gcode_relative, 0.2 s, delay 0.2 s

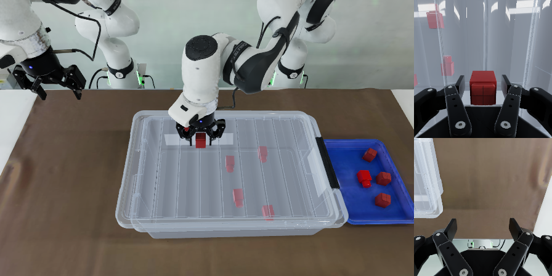R 534 -402 354, -8 -1 -100, 2 -100 1, 88. L 568 -34 195, 0 1 -100, 0 -100 -1, 57. Camera 1062 -44 886, -59 4 -80, 2 100 3

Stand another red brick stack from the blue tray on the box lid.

T2 G91 G1 X0.7 Y4.2 Z45.9 A0.1 B0.0 C-0.6 S56.3
